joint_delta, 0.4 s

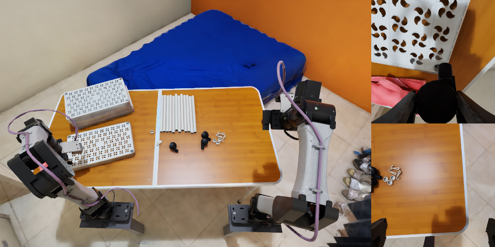R joints -13 74 90 -79 -6 -10, 274 -354 313, 47 0 -88, -2 -100 -1, 90. L joints 44 93 63 -57 -6 105, 197 524 106, -3 12 -99, -87 -49 -4, 36. Camera -137 -37 947, 53 2 -85, 2 -100 -1

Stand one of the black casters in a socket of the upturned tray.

L518530511519475512464
